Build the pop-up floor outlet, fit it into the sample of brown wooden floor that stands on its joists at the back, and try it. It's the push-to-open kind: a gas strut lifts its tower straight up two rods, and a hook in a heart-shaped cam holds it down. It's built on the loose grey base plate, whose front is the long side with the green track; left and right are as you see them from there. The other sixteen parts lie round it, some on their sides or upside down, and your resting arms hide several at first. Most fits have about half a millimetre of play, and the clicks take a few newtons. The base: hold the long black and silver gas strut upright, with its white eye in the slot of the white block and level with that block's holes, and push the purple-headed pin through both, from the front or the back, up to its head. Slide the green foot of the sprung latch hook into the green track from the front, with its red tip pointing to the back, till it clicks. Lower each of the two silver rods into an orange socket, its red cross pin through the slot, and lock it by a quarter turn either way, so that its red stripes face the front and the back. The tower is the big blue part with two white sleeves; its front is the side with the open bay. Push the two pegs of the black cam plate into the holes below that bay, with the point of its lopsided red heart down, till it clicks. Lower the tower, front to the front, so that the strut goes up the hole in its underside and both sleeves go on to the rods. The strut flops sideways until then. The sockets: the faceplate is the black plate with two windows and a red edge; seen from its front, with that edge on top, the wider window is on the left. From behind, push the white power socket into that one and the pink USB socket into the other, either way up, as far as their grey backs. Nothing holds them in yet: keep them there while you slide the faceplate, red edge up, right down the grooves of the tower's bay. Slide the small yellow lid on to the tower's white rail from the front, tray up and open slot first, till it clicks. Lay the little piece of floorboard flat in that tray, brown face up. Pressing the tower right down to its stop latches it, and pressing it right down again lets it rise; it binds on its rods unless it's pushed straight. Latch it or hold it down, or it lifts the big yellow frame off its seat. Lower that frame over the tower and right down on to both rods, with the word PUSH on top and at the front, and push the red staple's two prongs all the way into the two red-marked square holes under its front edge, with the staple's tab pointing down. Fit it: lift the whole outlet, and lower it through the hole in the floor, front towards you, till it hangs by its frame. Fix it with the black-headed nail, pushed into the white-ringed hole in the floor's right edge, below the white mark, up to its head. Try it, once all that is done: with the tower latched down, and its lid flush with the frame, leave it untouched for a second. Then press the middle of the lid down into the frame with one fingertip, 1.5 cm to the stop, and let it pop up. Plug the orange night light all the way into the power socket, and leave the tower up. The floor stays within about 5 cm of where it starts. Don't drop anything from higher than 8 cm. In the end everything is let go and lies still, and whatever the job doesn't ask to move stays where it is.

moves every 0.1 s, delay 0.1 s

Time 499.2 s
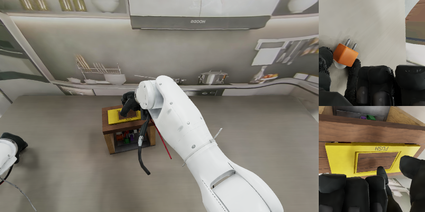C544 R467627370435572474494462408028e536596279 L350673349478597486455502589036e387595250

hold
hold
L501500500500500500479
L501500500501500500479
L501500500501500500493
L500501499500500499493
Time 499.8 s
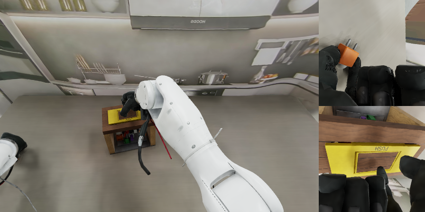C544 R467627370435572474494462408028e536596279 L350673349477597487455502590024e387595250

L500500500500500499493
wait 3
L500500500500500500504
R500504500501500499500
R499507501
R499510500501500498500
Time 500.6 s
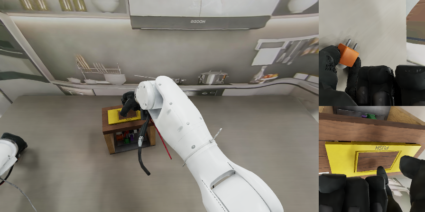C544 R467628371435572475494463407028e536597278 L351673350478597487456502590024e387595249

R499510499502500498500
R498509498
R498508499
R499508499
R499510498
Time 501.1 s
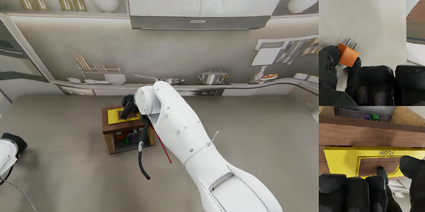C544 R466631371436574477493465406028e536597278 L351673350478597487456502590024e387595249

R500512498
R500512498
R500512498
R500512497
R500509497
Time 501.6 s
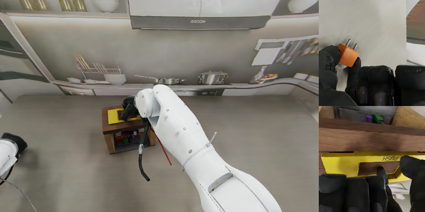C544 R466635371436574478493466406028e535597277 L351673350478597487456502590024e387595249

R500507497
R500507497
R500507497
R500507497
R500507497
R500507497
R500507497
R500507497
R500507497
R500507497
R500507497
R500507497
R501503496
R501499496
R500495497
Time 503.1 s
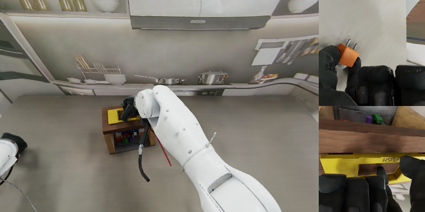C544 R466634371436574477493465406028e535597277 L351673350478597487456502590024e387595249

R500493498
R500487499
R500482499
R500479500
R501478500
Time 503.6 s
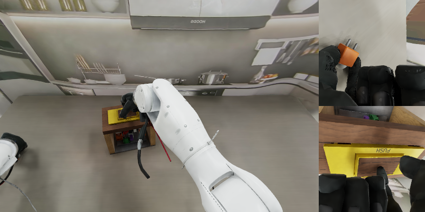C544 R466627370437574477493465407028e536596278 L351673350478597487456502590024e387595249

R501478500
R501478500
R501479500
R501479500
R501487500
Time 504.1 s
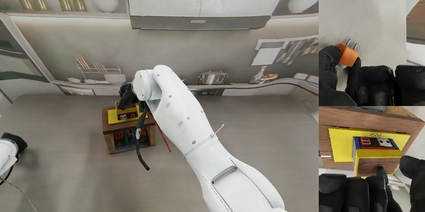C544 R466616370437574476493465407028e536594280 L351673350478597487456502590024e387595249

R500495500
hold
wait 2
R506493500
R511486499
R508488500
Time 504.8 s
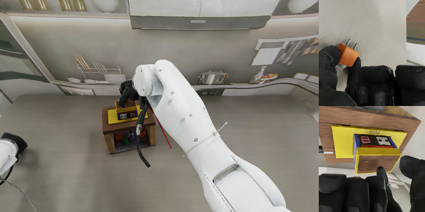C544 R468613370437574476493464407028e537594281 L351673350478597487456502590024e387595249

R502495501
hold
hold
hold
R504501502502496502490 L500488500
R509502503505493505490 L500476500
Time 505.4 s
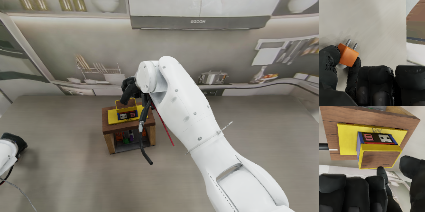C544 R469611370437573476497466406024e539594281 L351672349478597486455503589024e386594249

R512505504505494506500 L507468506502505500500
R509505502504495505500 L514468510503509500500
R508503502503495504500 L518470511503510500500
R505502501502497502500 L511481506502506500500
R505503502502498502500 L512482507503507500500
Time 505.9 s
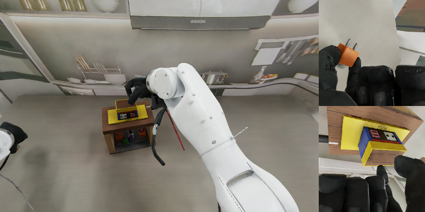C544 R473612371433570475508473404019e544597279 L356658353477597492466499594024e381589245

R505503502503495504500 L518478510503510499500
R509503503503495504500 L521471513504511499500
R507504502502498502500 L513480508503507500500
R505503502502497503500 L515481507503507500500
R505503502503495504500 L521479509503510500500
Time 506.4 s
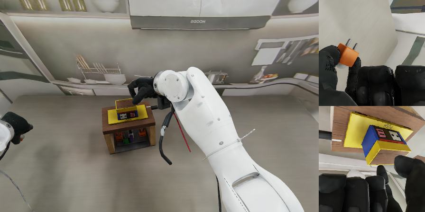C544 R475613372431567473517479404019e546598278 L365648357476597501481495598024e379585243

R510504503503496504500 L524473512504512500500
R506504501502497502500 L515481508502508500500
R506504502502497502500 L517482507502507500500
R506503502503496504500 L524480508503510500500
R509503504503496504500 L530476510504512500500
